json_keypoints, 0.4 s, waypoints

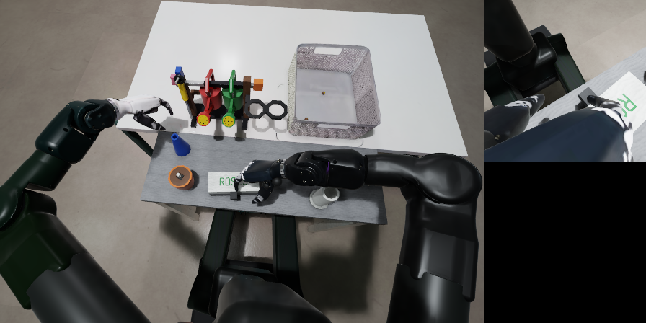R 303 73 100, -59 30 -75, 49 87 -4, 53, tips -15 73 175, -17 143 183, -23 96 122, -42 99 120, -60 102 115. L 498 349 143, -6 -41 -91, 98 -17 1, 51, tips -4 89 170, -7 155 180, 4 105 117, 24 109 118, 42 111 116. Camera 171 60 717, 36 6 -93, 13 -99 -1
{"right": {"points": [374.4, 36.6, 189.4, 285.3, 41.1, 101.1, 321.5, 104.9, 98.3], "thumb": [-14.9, 72.6, 175.0], "index": [-16.5, 143.1, 183.4], "middle": [-23.2, 95.9, 121.9], "ring": [-42.4, 99.3, 119.7], "little": [-60.4, 101.7, 115.0]}, "left": {"points": [506.3, 398.4, 252.3, 533.3, 343.1, 143.3, 463.6, 355.4, 142.8], "thumb": [-4.1, 89.1, 170.2], "index": [-6.6, 155.5, 180.1], "middle": [4.4, 104.6, 116.5], "ring": [24.0, 109.0, 117.6], "little": [42.0, 111.2, 116.1]}}

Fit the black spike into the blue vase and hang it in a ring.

{"right": {"points": [374.2, 36.7, 189.6, 283.5, 38.2, 101.4, 323.0, 107.8, 98.3], "thumb": [-14.9, 73.1, 174.9], "index": [-16.5, 142.6, 183.4]}, "left": {"points": [481.2, 391.0, 181.1, 508.3, 325.8, 76.5, 431.3, 340.1, 77.0], "thumb": [-4.1, 89.5, 170.2], "index": [-6.5, 155.0, 180.1]}}
